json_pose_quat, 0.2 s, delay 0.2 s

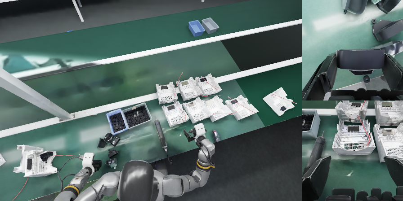R 299 -266 173, 71 34 -61, 40 -92 -4, 82. L 73 288 94, 44 0 -90, 6 -100 3, 58. Camera 67 -24 1031, 42 1 -91, 7 -100 2
{"right": {"position": [0.299, -0.266, 0.173], "rotation": [0.106, -0.881, -0.177, -0.426], "gripper": 0.082}, "left": {"position": [0.073, 0.288, 0.094], "rotation": [0.006, 0.973, 0.031, 0.228], "gripper": 0.058}}

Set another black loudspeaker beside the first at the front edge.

{"left": {"position": [0.055, 0.289, 0.064], "rotation": [0.001, 0.953, 0.166, 0.252], "gripper": 0.018}}
